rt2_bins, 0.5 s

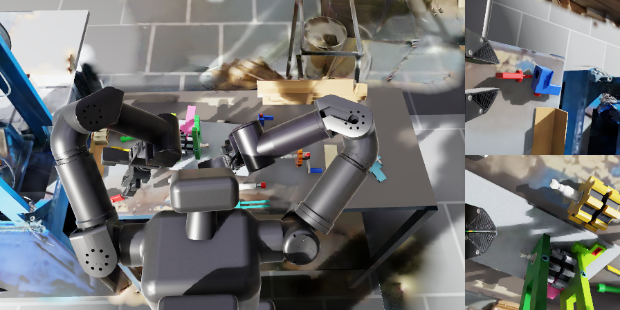R 387 -53 117, 53 23 -82, 75 32 58, 0. L 287 279 71, -7 49 -87, 99 14 0, 31. Camera -323 -65 1276, 52 -1 -85, -2 -100 0

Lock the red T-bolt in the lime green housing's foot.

0 128 128 128 128 128 128 255 128 129 127 128 128 128 179
